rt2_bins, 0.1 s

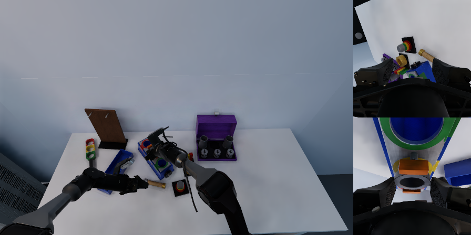R 446 54 102, 52 39 -76, -62 79 -2, 52. L 236 95 146, 10 -73 -68, 8 69 -72, 73. Camera -60 -53 916, 67 -2 -74, -3 -100 0

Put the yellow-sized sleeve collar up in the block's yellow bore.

0 128 128 128 128 128 128 157 128 128 128 128 128 128 66
